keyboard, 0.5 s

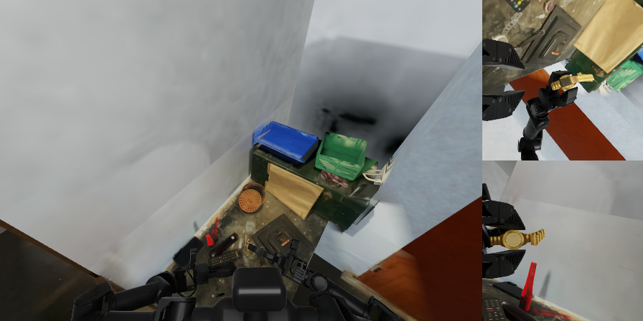R 58 987 377, -92 -14 38, -1 94 33, 34. L -24 1036 299, 96 15 22, 26 -72 -64, 36. Camera 1200, 1 71 70, 100 -1 0

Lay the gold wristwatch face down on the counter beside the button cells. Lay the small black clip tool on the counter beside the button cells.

R> x34 L> d23 r23 w22 k11 q11 l21
